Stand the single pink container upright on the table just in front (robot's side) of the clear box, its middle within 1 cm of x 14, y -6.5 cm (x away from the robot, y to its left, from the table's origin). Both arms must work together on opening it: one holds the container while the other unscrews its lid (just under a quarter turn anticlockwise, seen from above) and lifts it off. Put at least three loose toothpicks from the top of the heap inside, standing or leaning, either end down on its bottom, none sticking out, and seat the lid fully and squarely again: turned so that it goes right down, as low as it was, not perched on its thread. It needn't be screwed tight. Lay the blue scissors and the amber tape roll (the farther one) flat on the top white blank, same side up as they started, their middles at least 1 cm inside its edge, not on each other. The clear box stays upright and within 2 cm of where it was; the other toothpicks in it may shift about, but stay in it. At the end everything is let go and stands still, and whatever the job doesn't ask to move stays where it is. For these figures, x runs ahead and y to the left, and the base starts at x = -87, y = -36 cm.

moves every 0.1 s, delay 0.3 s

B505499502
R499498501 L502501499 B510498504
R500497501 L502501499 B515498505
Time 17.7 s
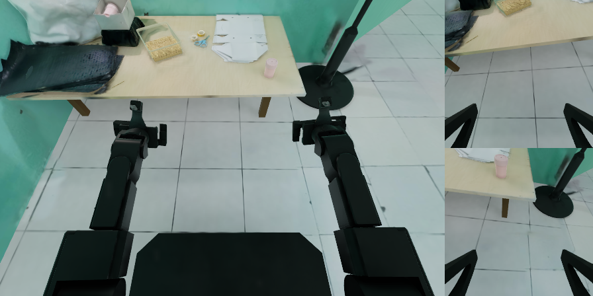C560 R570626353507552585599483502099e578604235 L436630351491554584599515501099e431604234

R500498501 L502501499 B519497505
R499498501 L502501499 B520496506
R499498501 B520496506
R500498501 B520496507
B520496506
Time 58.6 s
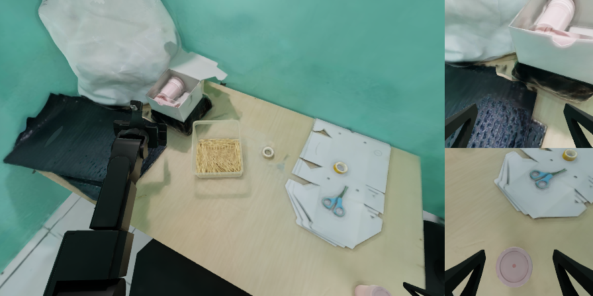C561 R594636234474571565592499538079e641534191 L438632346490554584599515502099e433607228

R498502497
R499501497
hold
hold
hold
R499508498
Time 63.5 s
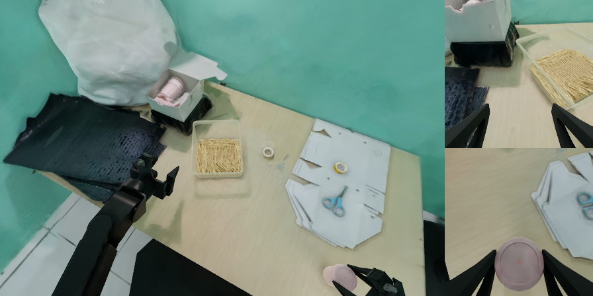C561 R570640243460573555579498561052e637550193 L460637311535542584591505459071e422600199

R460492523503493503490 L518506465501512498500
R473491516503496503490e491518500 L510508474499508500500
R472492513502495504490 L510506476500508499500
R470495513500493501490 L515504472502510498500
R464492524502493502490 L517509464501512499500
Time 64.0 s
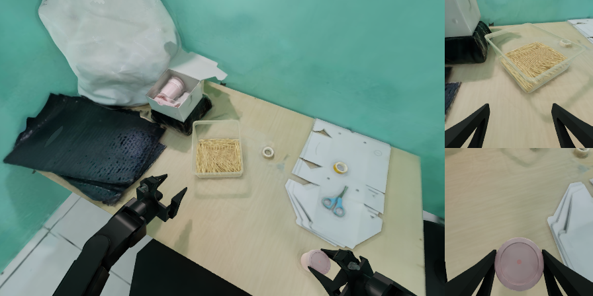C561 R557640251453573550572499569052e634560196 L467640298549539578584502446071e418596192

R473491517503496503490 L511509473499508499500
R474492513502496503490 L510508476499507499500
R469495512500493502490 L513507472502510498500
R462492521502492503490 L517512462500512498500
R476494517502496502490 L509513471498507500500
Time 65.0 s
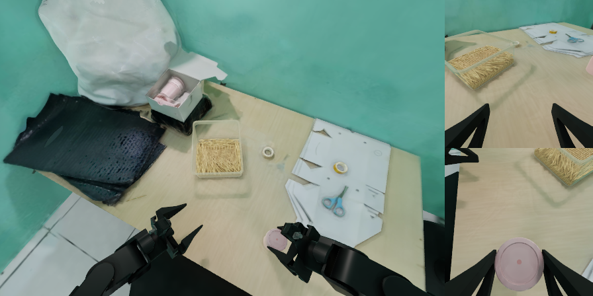C561 R531639262442572537554500584052e623580207 L482642275574527562564502423071e412591188

R466500517500492501490 L525514493500506499500
R473502514500495502490 L529512505500503499500
R481505510499497501490 L528510512
R488508503498497500490 L524510513
R489505504 L518510510
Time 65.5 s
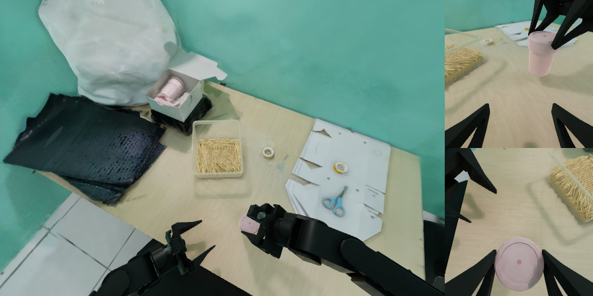C561 R515638272437571530542499591052e613591219 L492648266582527551553501415071e413593190

R490503504500499501490 L514509507
R492501502 L511507504
R495504501 L507504502
R497506501 L504503500
R498509500 L502502500
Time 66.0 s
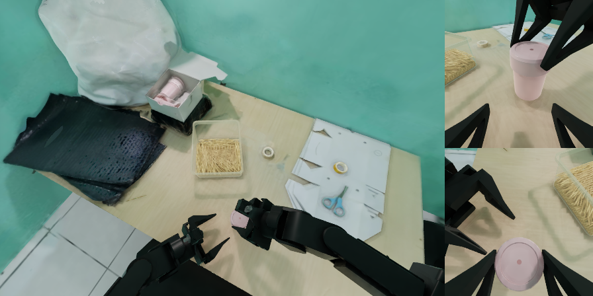C561 R510641274436572527538499593052e608594224 L501651270582526551552500415071e420598195

R497508500 L503502500
R497507500 L503502500
R497507500 L502502500
R497505500 L502501501
R497502500 L501501501
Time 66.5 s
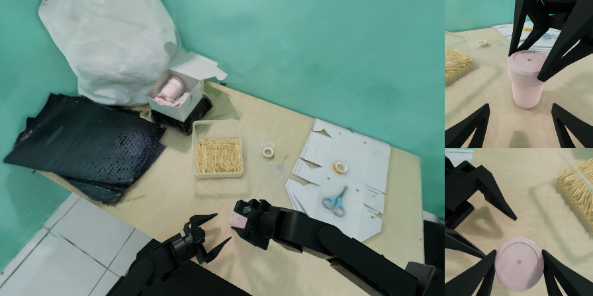C561 R510644275435572527538499593052e608595225 L502651271582526551552500415071e421599195

R498502500
R499502499
R499502499
R499502499
R499502499
R499502499
R500502499
R500502499
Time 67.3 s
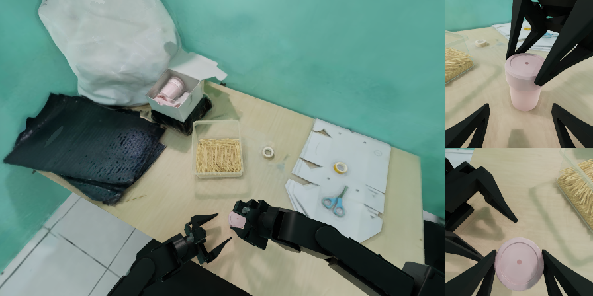C561 R509645275435571527538499593052e607595225 L502652271582526550552500415071e421599195

R500502499
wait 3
L508502503
L514504506
L517503507
L512503506
L508504503
L506504502
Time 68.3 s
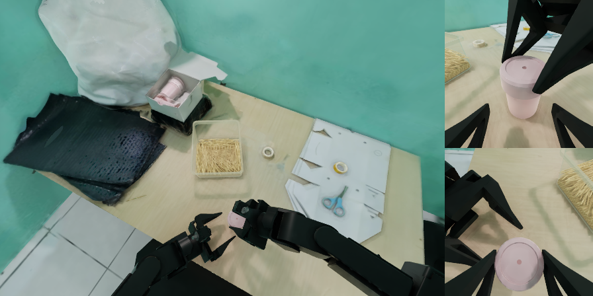C561 R508645275435571527538500593052e607596225 L506653272582526551552501415071e424600197

L507503502
L506503503
L506502503
L505502503
L503501501
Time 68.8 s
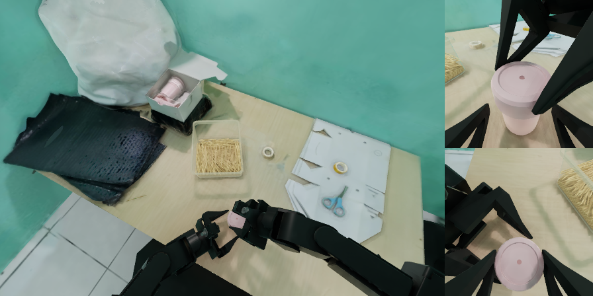C561 R508645275435571527538500593052e607596225 L510654274582526551552500415071e427602199

hold
hold
hold
L500501500500500500460
L500501500500500500460
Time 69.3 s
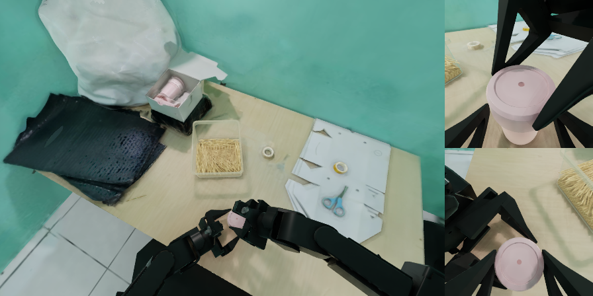C561 R508645275435571527538500593052e607596225 L512654275582526551552500415071e429603200

L500501500500500500473
L500500500500500500483
L500500500500500500483
L500500500500500500483
R501501500499497500490 L500500500500502500490
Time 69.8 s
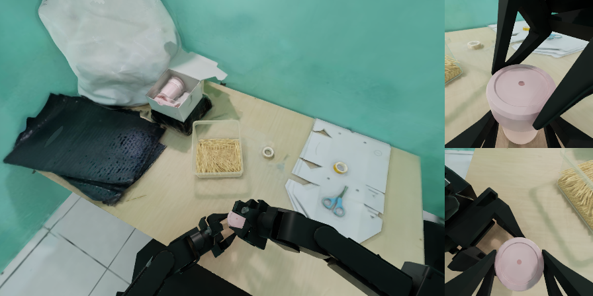C561 R508645275435571527538500593052e607596225 L512655275582526551552500415047e429603200

R501501500499495500490 L500500500500504500490
R501501500499494500490 L500500500501508500490
R501501498500492500490 L500500499500511500490
R501501497500490500490 L501501498500513500490
R501502497499489499490 L500500498500513500490
R501502497499488499490 L500501498500513501490
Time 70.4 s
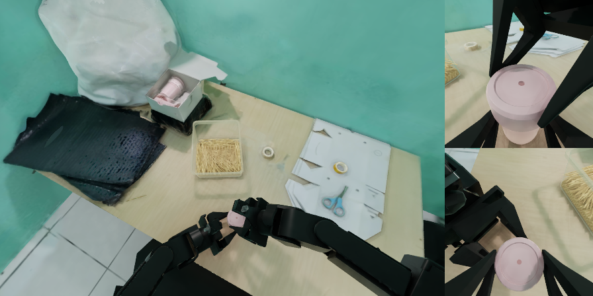C561 R508645275433571522531499595052e607595228 L512654275585526545547500412047e427603203

R501501498499488500490 L500501499500513500490
R502501498499489500490 L500501499500514500490
R502502498500489500490 L500501499500514501490
R502502498499489500490 L500501499501513501490
R502502498499489499490 L500501499501513500490
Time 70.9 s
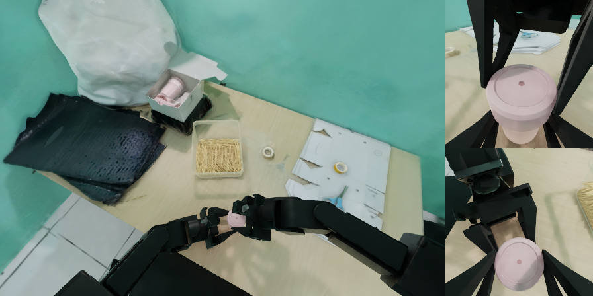C561 R508645275430571508510499599052e609593238 L512654275594526524525500403047e422603216

R501501498500490499490 L500501499500513500490
R501501499500490500490 L500501500500513501490
R500500499499489500490 L500501500500513501490
R500501499500489499490 L499501500500513500490
R499501499500491500490 L499501500500510500490
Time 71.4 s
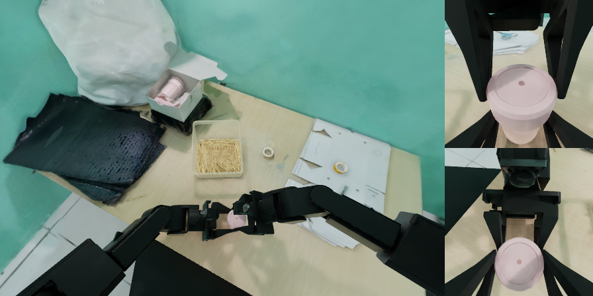C561 R508645274430571493490500600052e609590247 L512654274597525502501500400047e419602230

R499500500500493500490 L499501501500508501490
R498497500500496500490 L498501500500505501490
R499494500
R499489500
R499485499
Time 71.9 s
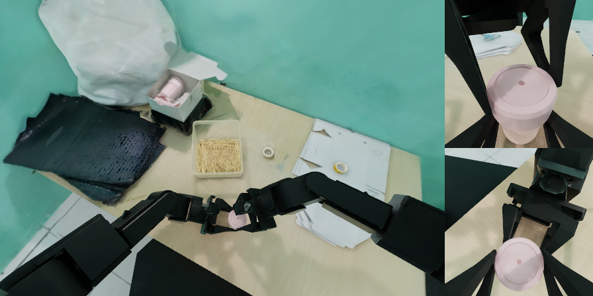C561 R509645274432571482474500597052e607588254 L512654274595525483483500401047e420600242

R498482500
R497483501502499502490 L498500501
R497482501502499503490
R497480501502499503490
R497479501502500503490
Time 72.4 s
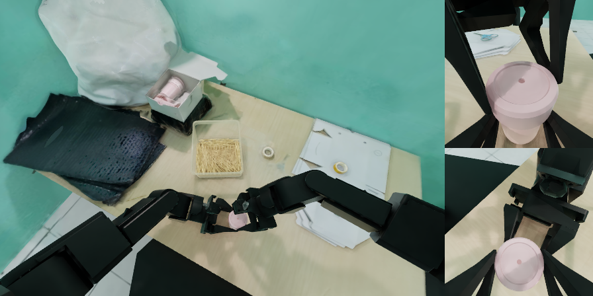C561 R509644273434572481475503597052e607588255 L513654273595525482481500402047e420600243

R497479501502500504490
R497480500502499504490
R497482500502499503490
R498484500502499503490
R498486500502499504490
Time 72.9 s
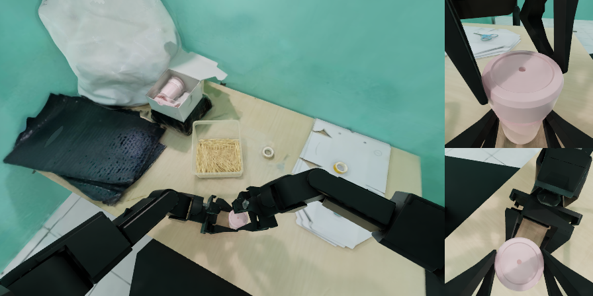C561 R509642273434573481475503597052e608587255 L513654273595525482481500402047e420600243

R498487500501499503490
R498488500501499503490
R497487501502499503490
R499491502
R500495502
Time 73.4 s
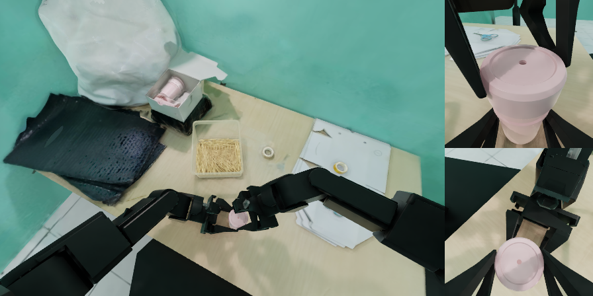C561 R509640273434572481474502597052e608587255 L513654273595525482481500402047e420600243

R501498502
hold
hold
hold
hold
